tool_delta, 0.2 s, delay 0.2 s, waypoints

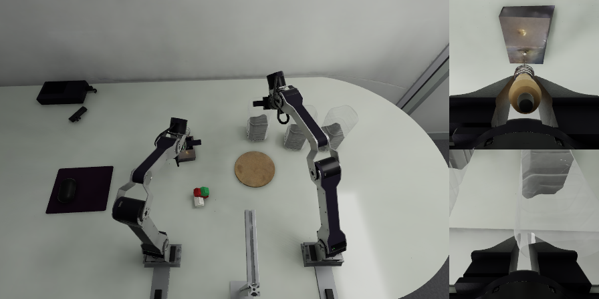R 172 784 690, -5 78 62, -100 0 -8, 11. L -195 862 544, -5 83 56, -99 2 -11, 25. Camera 989, -2 86 51, 100 2 0

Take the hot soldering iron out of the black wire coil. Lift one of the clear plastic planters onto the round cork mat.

R498498499500501500489 L503503502498501500475
